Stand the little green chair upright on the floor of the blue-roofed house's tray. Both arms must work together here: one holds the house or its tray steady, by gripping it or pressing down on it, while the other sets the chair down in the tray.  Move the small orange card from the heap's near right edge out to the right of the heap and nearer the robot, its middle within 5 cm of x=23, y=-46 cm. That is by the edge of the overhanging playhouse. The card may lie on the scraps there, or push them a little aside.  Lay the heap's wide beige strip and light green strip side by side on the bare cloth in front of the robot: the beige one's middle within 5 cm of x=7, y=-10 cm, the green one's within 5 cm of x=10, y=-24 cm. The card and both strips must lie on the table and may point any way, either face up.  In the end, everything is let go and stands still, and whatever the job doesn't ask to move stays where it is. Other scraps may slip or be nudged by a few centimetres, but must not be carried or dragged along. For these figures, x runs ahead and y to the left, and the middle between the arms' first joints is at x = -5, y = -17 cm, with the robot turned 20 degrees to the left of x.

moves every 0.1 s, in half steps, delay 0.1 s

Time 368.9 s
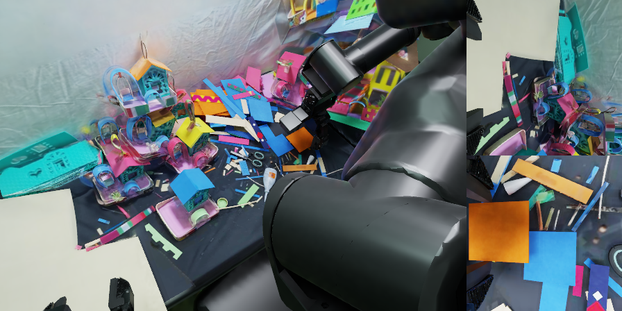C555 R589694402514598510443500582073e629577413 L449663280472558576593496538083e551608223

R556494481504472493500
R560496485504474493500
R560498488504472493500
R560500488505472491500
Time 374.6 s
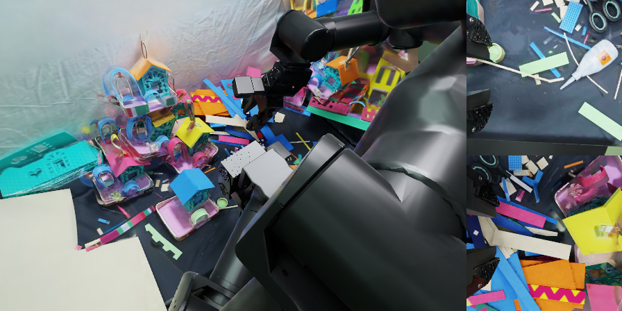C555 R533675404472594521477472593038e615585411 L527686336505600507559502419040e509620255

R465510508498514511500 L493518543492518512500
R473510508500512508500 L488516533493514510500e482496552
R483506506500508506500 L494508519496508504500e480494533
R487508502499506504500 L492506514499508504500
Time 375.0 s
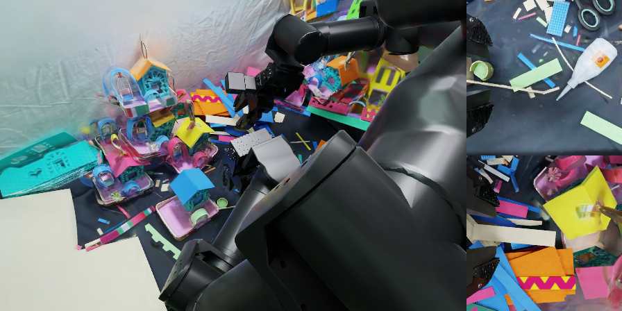C555 R526677405467591523488472595038e614588410 L526689343499600501549501413040e508620267

R487508505499506504500 L491508513497508506500
R487510505499506504500 L492510514496506504500
R489508506500504503500 L493506513497504503500
R490506505500504503500 L493506510499504501500e482492522
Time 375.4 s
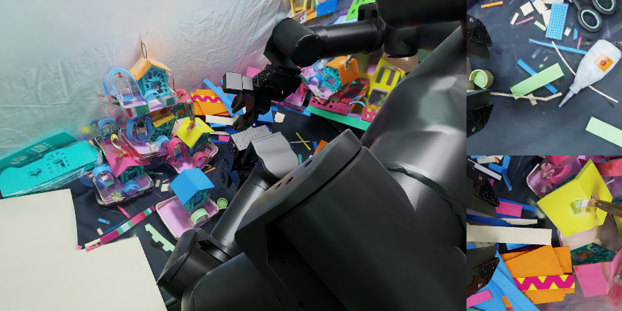C555 R524679406465591523492472596038e614590409 L525691345496600499545501411040e507620270

R490504505500504506500 L495506509499506501500e478490523
R490506505 L489504509497506503500
R493506504500504503500 L490506507497504503500
R494506503 L495504506
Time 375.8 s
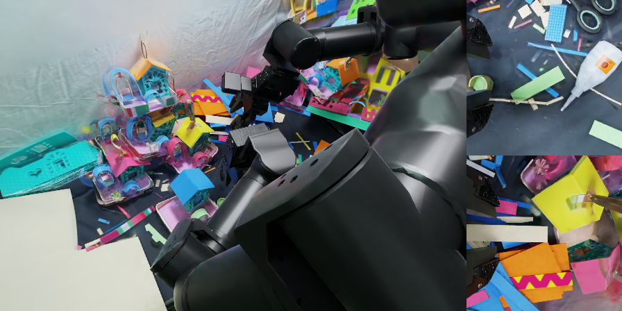C555 R522680406464590524495472596038e614590408 L523692347495600498542500409040e504618274

R496504502 L500502503
Le493496510
Le493496510
hold
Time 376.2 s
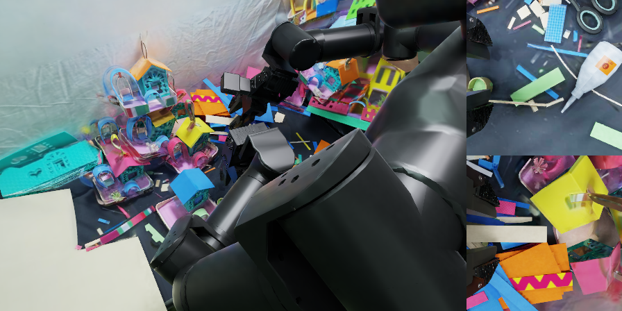C555 R522680406464590524495472596038e614591408 L523692348495600497541500409040e504618275

hold
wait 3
R497504503 L500510500
R496508504 L500520500
R496512504 L501526499
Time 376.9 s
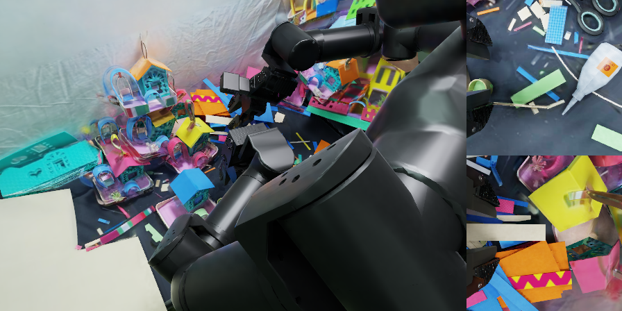C555 R521681407463590525496472596038e613591408 L523693348494600498541501409040e503618275

R494512503 L503524500499500501500
R494512503 L504518490e496498502
R494512503 L504512481e488496495
R497510503 L501504476
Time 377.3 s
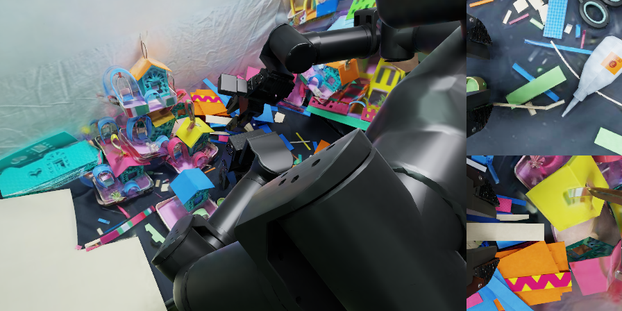C555 R520683408463590524496472596038e612592408 L523698347493600497541500409040e504618275

R499508501 L501500476
R499506501 L495502479
R499506501 L488504481
R499506501 L483504486
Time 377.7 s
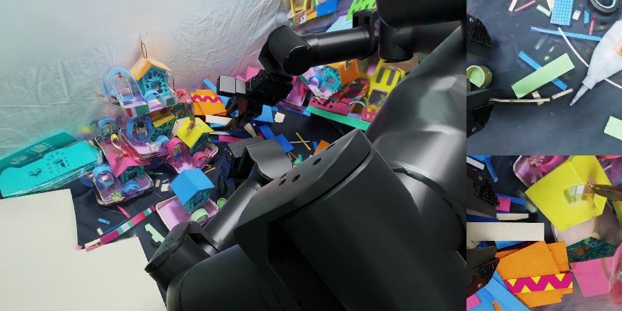C555 R519684408463590525496472596038e612592407 L522698342493600497541500409040e502618272

R499506501 L480504489
R497504500 L488502495e484492499
Le487494505
R500500500500500500485 L500498503500502500483
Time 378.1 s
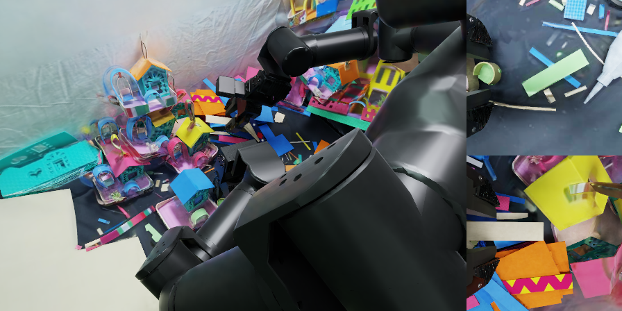C555 R519685409463590525496472596038e611592407 L519699340493600497541500409040e499617270

R500500500500500500485 L500500503500500500483
R500502500500500500488 L501500501500500500487
R501502499500500500495 L501500499500500500494
R501500499
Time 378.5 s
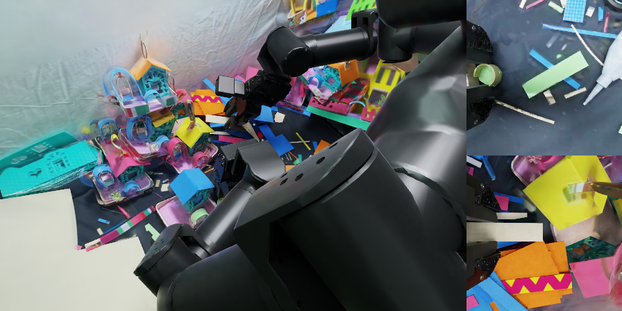C555 R519685409463590525496472596025e611592407 L519699341493600497541500409027e499616270

hold
hold
R512476492 L509474503500500500507
R522452485 L517446505
R514462491 L512460511
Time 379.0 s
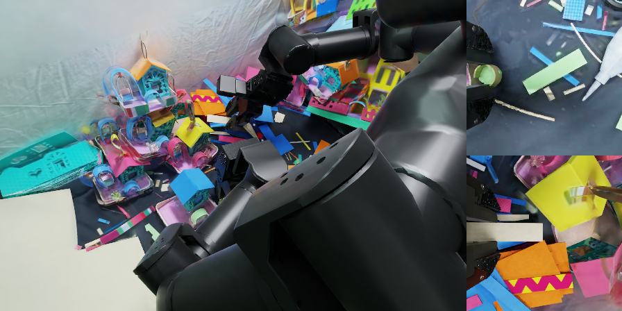C555 R521683408464590525496472596025e612592407 L520696340493600496541499409026e498616271

R503486497 L505486510
L502498504
L502498504
L500498503
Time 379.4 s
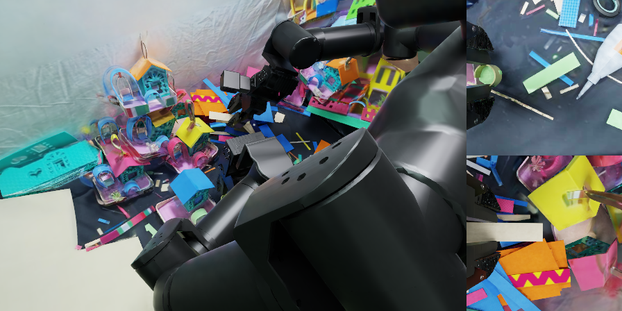C555 R521679407463590525496472596025e614591408 L521692341493600497541500409026e497615272

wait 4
R507496484 L514476488503496497500
R513494468499496499500 L529454475503492494500
R514494461497494497500 L536450468504492493500
R517492458497494497500 L510464463503494494500
R518492451496494496500 L483476457503494494500
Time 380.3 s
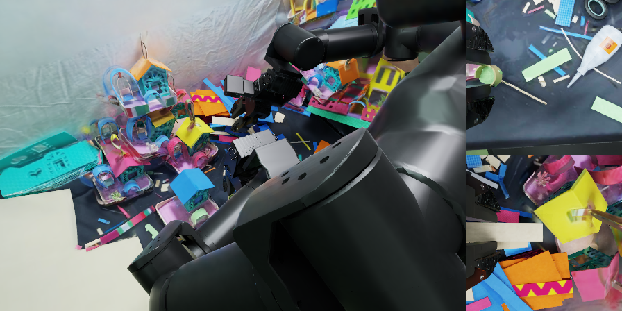C555 R524678401464590523493473596025e615591408 L525684337497600499546501411025e496615269

R521494445496494496500 L464486456503494497500
R516494444496494496500 L462490462503494497500
R515498440494494497500 L462494465501494496500
R512500443496492499500 L461494466501494496500
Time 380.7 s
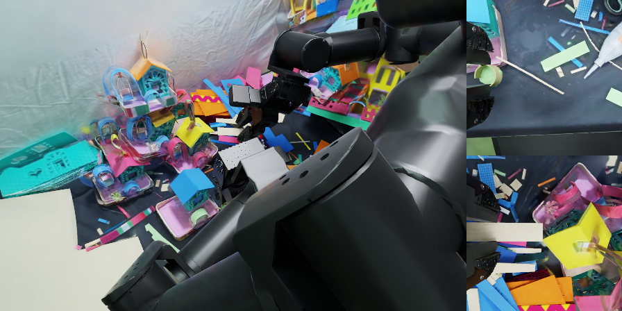C555 R529677390466592518488477597025e616593407 L519681329499600501549501413025e491611259

R513506442496492496500 L461492466503494497500
R512508440496494496500 L462492467
R511510439496494496500 L465494467500496497500e477470457
R512512440494492495500 L465494470501494496500
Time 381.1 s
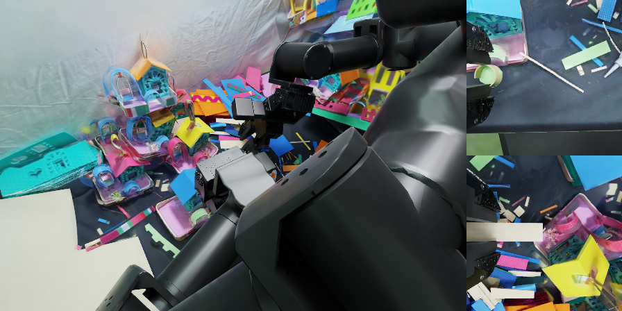C555 R531678379468594514484480597025e615596404 L511680322502600502552501415025e487606249

R511512439494492495500 L464492472503496497500
R512512443496494496500 L465492470501496499500
R512512440496494496500e486510492 L466494471501496499500
R513512442496492496500e484508493 L465496476503496497500
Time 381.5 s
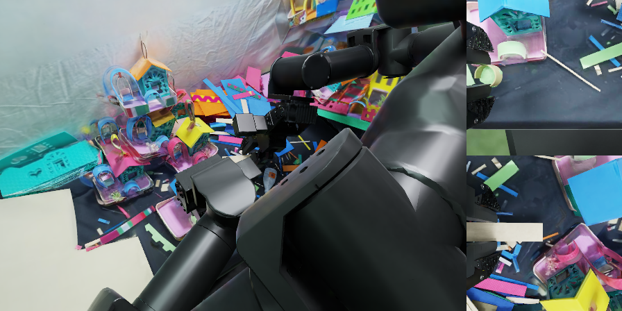C555 R534681367470595509478484596025e612600401 L505679317503600503555501416025e484600241

R509510443497492497500 L465500481501494496500
R511510442496494496500 L464502486503494497500
R512512437494494495500 L464506494503494497500
R512514443496494496500 L464508494500494497500
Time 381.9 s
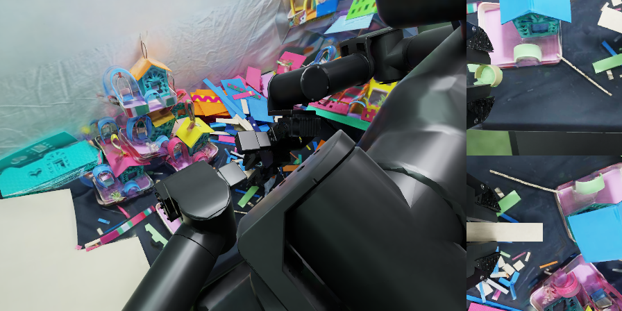C555 R536682355472596505473488596025e609602398 L498679314506600505557501418025e482595235

R512514443496494496500 L469512507501494499500
R513514442496494496500e480510487 L472514515
R513512442496494496500e477508487 L479516519501496499500
R512512446496492496500 L480514522503496497500
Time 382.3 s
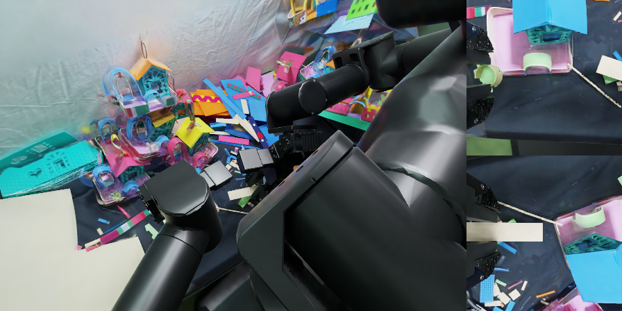C555 R538685343475597500469492595025e606605395 L493681315507600506560500420025e482594234

R511516444496494496500 L482514522
R511520444497494494500 L484512523501496499500
R512528449497494494500 L489512523
R513536454494494495500 L489512523501496499500
